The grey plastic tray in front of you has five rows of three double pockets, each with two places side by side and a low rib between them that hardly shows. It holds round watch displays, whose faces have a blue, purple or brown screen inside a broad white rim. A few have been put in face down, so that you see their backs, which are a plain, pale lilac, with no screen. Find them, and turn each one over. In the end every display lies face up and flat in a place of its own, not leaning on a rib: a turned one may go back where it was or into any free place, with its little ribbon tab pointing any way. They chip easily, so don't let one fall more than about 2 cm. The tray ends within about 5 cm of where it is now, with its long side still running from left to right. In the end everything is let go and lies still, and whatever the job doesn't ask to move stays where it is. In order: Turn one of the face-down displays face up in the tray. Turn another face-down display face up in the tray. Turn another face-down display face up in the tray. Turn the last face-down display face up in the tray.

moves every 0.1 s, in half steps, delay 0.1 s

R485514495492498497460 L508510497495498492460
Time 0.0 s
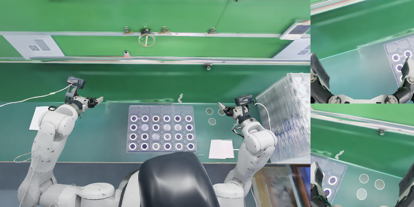C566 R594706348475527593597501526126e607753247 L425698350525555580595501469126e381706244

R469528491483496494460 L517518492489498487460
R452538487479494488460e555466482 L525528489484498480460e493480493
R446544483475494486460e568454479 L527530489481496476460e491476489
R454544485477494488460 L517530490482496484463
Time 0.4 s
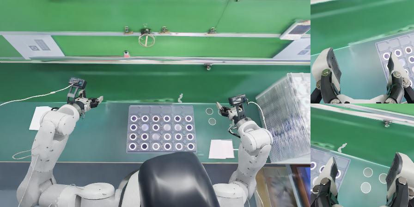C566 R585714346475543587596500528061e614748246 L430703347532559574595484472063e380705244

R454544485477494488472 L521530490484496482477
R450546483475494486488e553444505 L525530489482496478492
R454538487479494488500e559436502 L523528492484498482500e497490494
R456542484479494488500 L521526492484496482500e495488492
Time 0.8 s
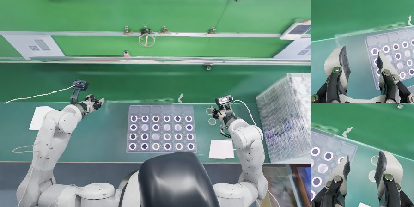C566 R577722343475557579595498531042e622740248 L435707345539562569592469476048e380705244

R450548483475492488500 L521532490482494480500
R456540486477494488500e529446529 L521532490484496480500
R459540488479494488500e531432533 L523530490484498480500
R456546486475494486500 L527532489482496478500e502508498
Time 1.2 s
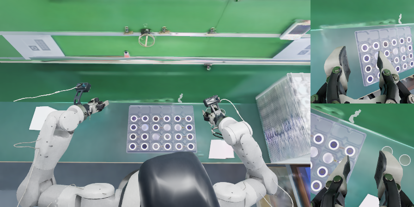C566 R568730340477570567593497535042e627730253 L439712343545563563587454483048e381706243

R460542486477494488500 L523528490484496482500e500502496
R461540488479494488500 L519532490484496482500
R456548486475494488500 L525534489481496476500
R463542488477496488500 L523530490482496480500
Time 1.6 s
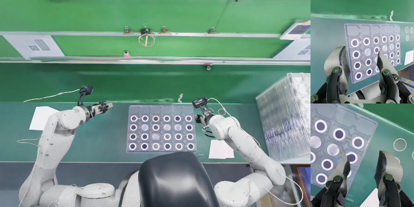C566 R558741336480584551592497540042e629718264 L445718341555563556578438492048e382710243

R463540488479496488500e491440553 L523528490484496482500
R456546486475494486500 L527530489482496478500
R465542489479494488500 L523530490484496480500e508518497
R465542489479496488500 L521530492484496480500e508518495
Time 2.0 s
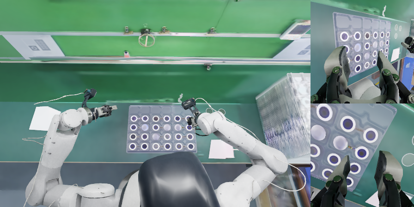C566 R550749334485592536590497544042e625709274 L450723339562560551569427501048e384715243

R458550484475496488500 L525534489482496478500
R465542488477494488500 L523530490482498480500
R467544489477496488500e459470548 L523528490482498480500
R467546491479496488500 L523528490484496480500
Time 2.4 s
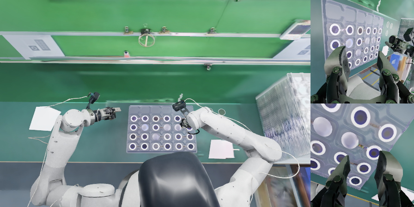C566 R543757331490597521588498547042e619704283 L455727337569556546559420510048e386719243

R471546493481496490500 L521530490484496482500
R483528494487498493500 L513518493489498489500
R490524497489498495500e478478520 L514518495489498487500
R490524497489498495500e478476518 L517520492488496485500
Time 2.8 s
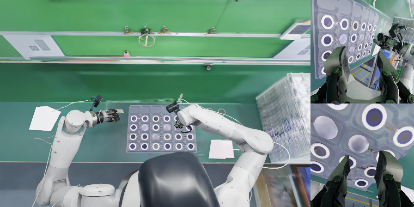C566 R538764329494599511587500549042e612702289 L458730335574553542550415518048e389723242

R494524501489498493500 L517526492486496485500e507512489
R494520499491498495500 L515520492489498487500e503506492
R498514498494500497500 L508516495493500493500
R500510496e495470507 L508512495495500494500
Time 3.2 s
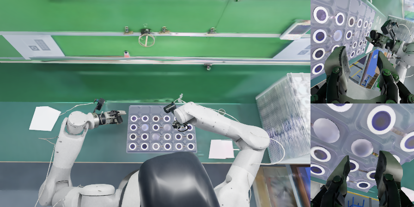C566 R536768329497600504587500550042e608698292 L461734334578549540542413525048e390726241

R500504498e496462504 L508510495493498493500
R507498505 L510512495493498493500
R504500504 L508512497493498493500
L508510497493498493500e498496496
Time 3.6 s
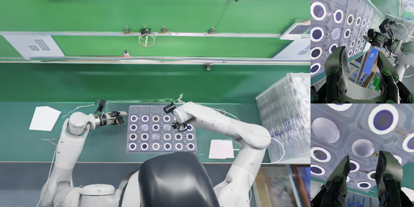C566 R537768329498600504587499550042e608695293 L463735334579547539538412528048e391727240

Re496464502 L506510497495498494500e493492495
Re496462502 L502510498
R507498505 L500506498
hold
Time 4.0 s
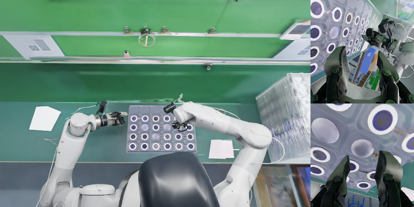C566 R537768329499600505587499550042e607692293 L463736333580545539536411530048e391727239

hold
hold
hold
hold
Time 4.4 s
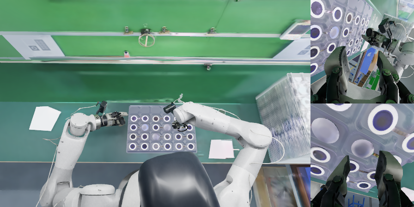C566 R537768329498600504587499550042e607692293 L463736333580545539535412530048e391727239

R498514500
R496526500
R498522498
R500518498e494486503
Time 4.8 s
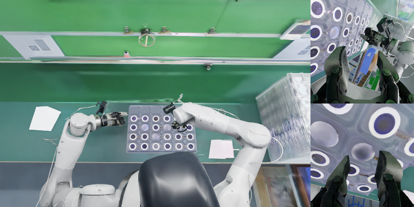C566 R536771329498600504587500550042e606692293 L463736333580545539535412530048e391727239

R500516500e494482503
R504516502
R502514500
R500510498500500500486
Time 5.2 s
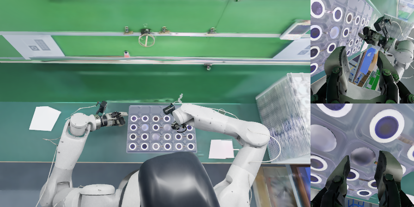C566 R536774329498600505587499550039e606691294 L463736333580545539535412530048e391727239

R500506498500500500486
R500502498500500500491
R500502498500500500493
R500502498500500500493
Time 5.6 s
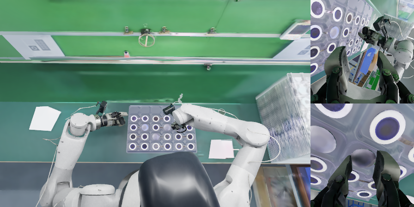C566 R536774329498600505587499550035e606691294 L463736333580545539535412530048e391727239

R500502498500500500493
R502490498
R502478498
R500478500e500476498
R498486504e498480500
R502496504
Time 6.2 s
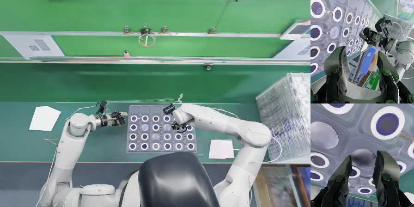C566 R536772329498600505587499550035e606689294 L463736333580545539535412530048e391727239

hold
R498496502
R498496502
hold
R498490500503496508490
R496484500508492515490
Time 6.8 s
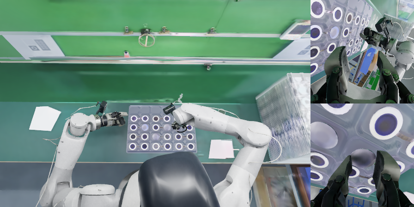C566 R536771329496600505586501551035e608688292 L463736333580545539535412530048e391727239

R492474503513490525490
R488468501515486531490
R484468502516486535490
R480470500516486535490 Le490486501
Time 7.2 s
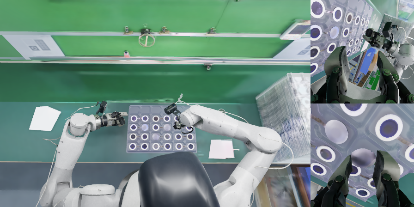C566 R533765330472595515578514561035e618691285 L463736333580545539535411530048e390726239

R478472500515486533490 Le490484501
R476474500515484533490
R476476500515486533490
R476478500513486533490
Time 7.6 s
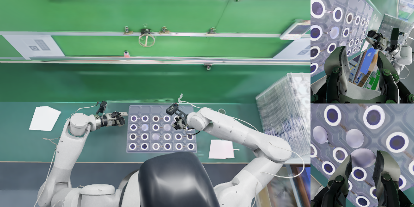C566 R527759330448583520566524571035e625695277 L463737333580545539536412530048e390726239

R474480499513486533490 L516504498501506494500
R474482501515486533490 L530510497501510488500
R474484501515486533490 L552516495502516480500
R474484501513486533490 L564518494506520475500
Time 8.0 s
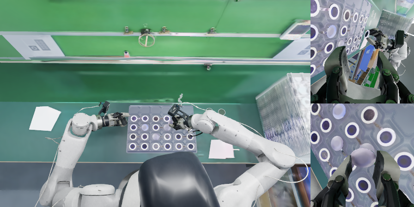C566 R522755330430568521553529580035e629698272 L469738332586538534530409527048e392729241

R474486503513488531490 L570522493505520473500
R474486505515488531490e503534490 L570520495503520474500
R472488503515486533490e499536494 L570520495503522474500
R472488503513486533490 L568518495505522473500
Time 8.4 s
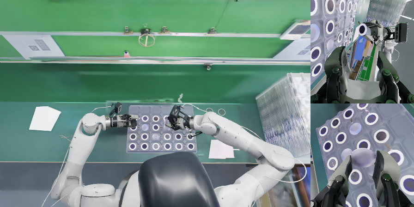C566 R514750330412544519534530589035e629704270 L484743330597518519514403519048e401737247

R474492505513488531490 L568518495505520473500
R474492505511488529490 L562514498504518476500
R484498502506492519490 L542510500502512484500
R482498504508492519490 L534504503503508488500e517502526
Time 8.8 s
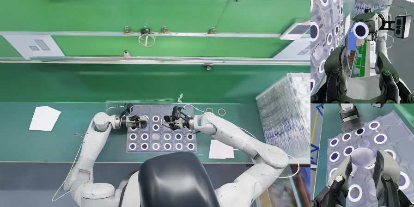C566 R510749330405527515523529593035e627708272 L494745329600504508502401516048e408741252

R476494502512490523490 L532502501503508488500e513498527
R480498502508492519490 L526502499501508492500
R484498502508492517490 L512500501500504496500
R484498504508492517490 L502496504
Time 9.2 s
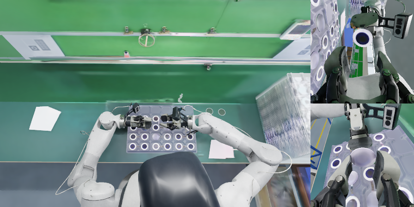C566 R506746330401512509512524596035e624713274 L498746329600498504497401515048e411742255

R484500504506494516490 L500496502
R486500503505496512490 L500496502e487488507
R492500503505498508490 L500496502e485486510
R492500503505496508490
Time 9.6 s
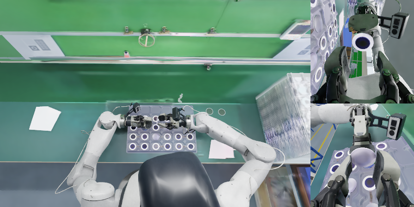C566 R503746330400502505506521598035e621716277 L498745329600498504497401515048e410741256

R490500501505496510490
R488502501505496512490
R492502501503496510490
R496502502 Le488488505
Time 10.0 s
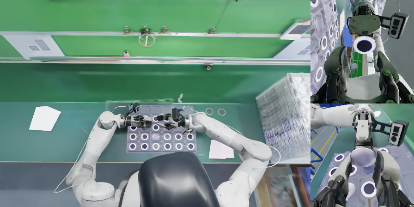C566 R501746330400495502502518598035e619718278 L498745329600498504497401515048e409740257

Le488490505
hold
hold
hold
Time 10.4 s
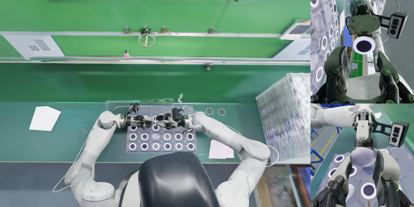C566 R501746330400495502501518598035e618719279 L498745329600498504497401515048e409740257

L508500499
L514500501
L518498498
L516496498
L512496499
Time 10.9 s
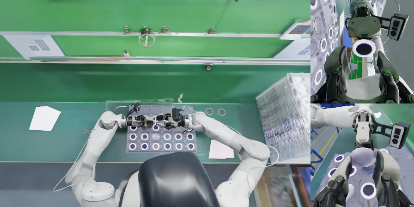C566 R501746330400495502501518598035e618719279 L501746329600497504497401515048e409740257

L512498499
L514498499
L514498497e497494508
L508498497500502500481e495492507
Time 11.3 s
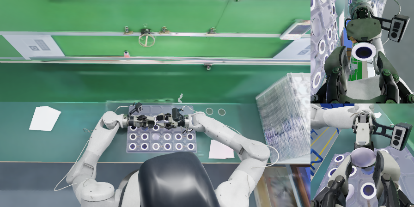C566 R501746330400495502501518598035e618719279 L503745329600497504497401515045e410740258

L502500498502502500481
L500500500500500500488
L500500500500500500493
L500500500500500500493
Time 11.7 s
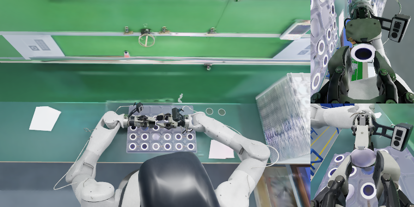C566 R501746330400495502501518598035e618719279 L503745329600497504497401515036e409740259

L500500500500500500493
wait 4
R500500500500500500514
R502500500500500500512
R508500499500500500508 L492502503503502508490
R516502500 L484502506506506516490
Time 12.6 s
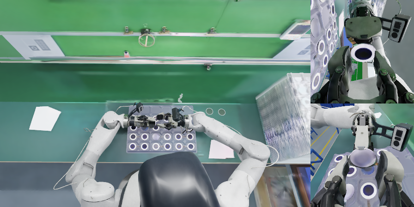C566 R502746330400495502501518598046e619719278 L503746329600499503499401514036e409738260

R518504500497504490500 L473504513511510525490
R516504500494508482500 L470508519513512531490
R516502498490510477500 L466510526514512535490
R518508498487512471500 L468510525514512535490
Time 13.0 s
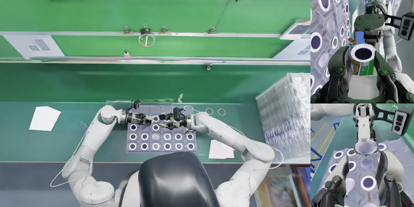C566 R505747331400505508509523597046e622715276 L497748332598520496520402505036e406732266

R520510496487514467500 L469510527516512535490e483446546
R519510494487514467500 L469510527514512535490e485444546
R518512494485514467500 L467512528514512535490
R516514496485514467500 L469512527514512535490
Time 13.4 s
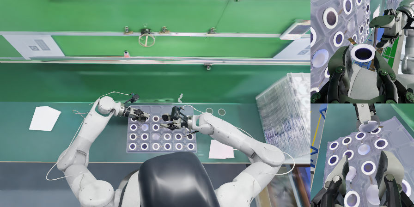C566 R509750331406530516526530592046e627709273 L491751337590543491543410493036e404723274

R514516495487512467500 L471514527514512535490
R514516495487512467500 L471512527513512533490
R514516497487514467500 L473512527513512533490e502444538
R512516497487514467500 L473512529513512533490e502440536
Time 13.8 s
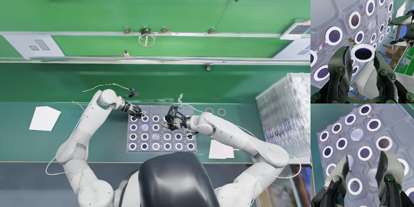C566 R513755331420557522545531584046e626704274 L484755343574567489564426479036e405714282

R510518495485512467500 L469514529514512537490
R508518495485512467500 L471516527514512535490
R508518495487514467500e475494533 L474514525513512533490
R508518495487514467500e469494535 L472516525514512535490e513452529
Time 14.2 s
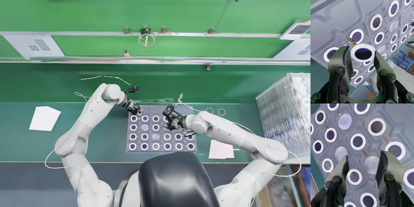C566 R516760330439576522561527575046e622701280 L478759348554584492578446467036e407705288

R504518496485512469500 L474518525514514535490e515446529
R506518499485514469500 L473518527514514535490
R508520501487514467500 L472522525514512535490
R508522499485514467500 L476522523514512535490
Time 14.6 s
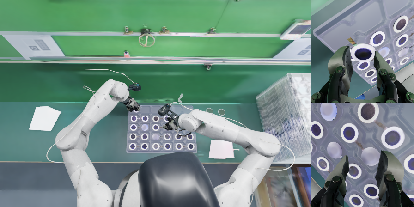C566 R517764329460590518573520565046e615698287 L471763354531595497584471455036e411697293

R504512502492508481500 L487514513508508519490e514466515
R504510502492508483500 L491512509506506516490e514464515
R508514501490510479500 L477516514508506523490
R502514500492508479500 L485518514508506523490
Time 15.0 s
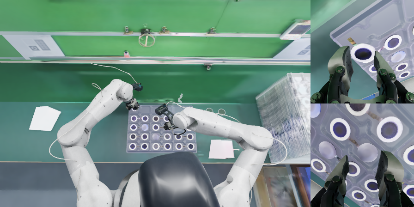C566 R518766329472595514579514560046e608696292 L469766356520598500585483450036e413693295

R504510502495506486500 L495512507505504514490
R504510502495506486500e473500515 L496510504503504510490e513476509
R506512501492508483500 L498510504503504510490e513472509
R500512500492506483500 L494510505505504514490
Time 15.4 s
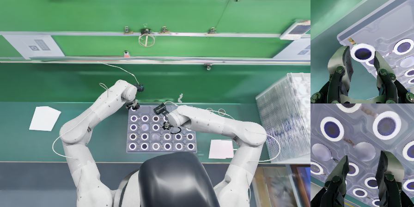C566 R519769329484598510582508556046e602694296 L468768357511599503584492447036e416691297

R502512502492506485500 L496510502505504512490
R504510502494508484500 L500506500503502506490
R504512502492508483500 L504502500
R502510502495506486500e465472512 Le506478503
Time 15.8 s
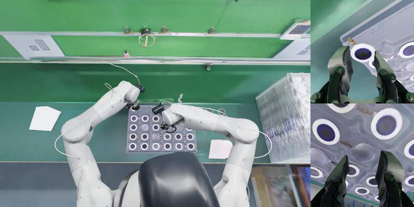C566 R519771329495600505585501552046e595692299 L467770357507600505584497446036e417688298

R502504502497504494500e482476506 Le506478503
R507500505 L496498502
R504500504
hold
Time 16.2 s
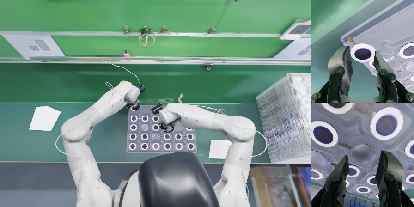C566 R519771329497600504586500551046e592690300 L467770358507600505584497446036e418686298

hold
hold
hold
hold
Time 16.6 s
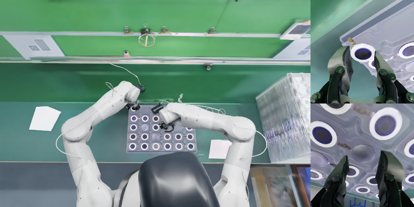C566 R519771329498600504586500551046e592690300 L467770357507600505584497446036e418687298

L502510496
L503522494
R502510500 L501526492
R502518498 L499522494
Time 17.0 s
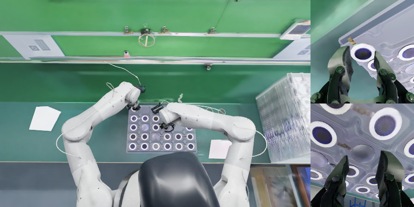C566 R519772329497600505586500551046e592689300 L468772357507600505584497446036e418687298

R502520498e494494501 L498516498
R500516500e492490503 L498512498e506490503
R500508502502500498482 L496508498498500500514e506488503
R500504500502500498482 L494502503500502502507
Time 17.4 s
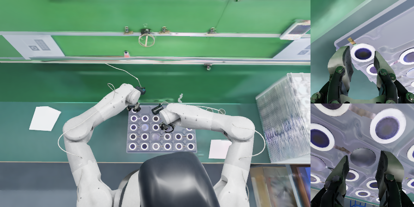C566 R519774329498600505586500550038e591689300 L468775356507600505584497446041e419687298

R500504500500500500488 L498500502
R500504498500498500493
R500504498500498500493
R500504498500500500493
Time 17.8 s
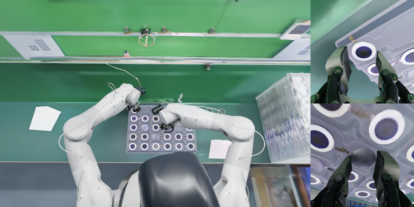C566 R519774329498600505586500550036e591689300 L468775357507600505584497446043e419686299

hold
R500490498 L500488500
R500478498 L500478500
R500480498 L498482500
R498488502 L500492500
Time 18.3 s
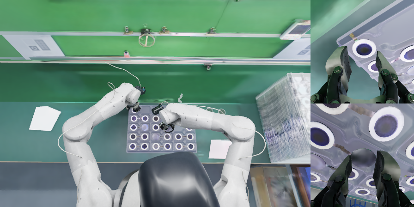C566 R520772329498600505586499550036e591688300 L467772357506600505584498445043e419685299

R500496500
R500496500
R498496500
R498496498
R498496500
hold
R498494500503496508490 L502492500497496492500
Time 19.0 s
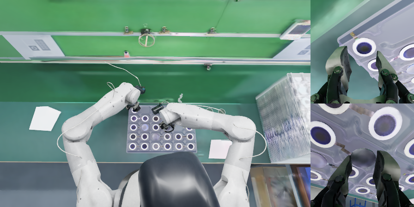C566 R520772329498600505586500550036e593688299 L467772357507600505584497446043e418685298

R498488500508492515490 L504484498492494485500
R498482500513490525490 L505476493489492475500
R496478500515486531490 L509472489489488469500
R496476498515484533490 L511470485487486467500
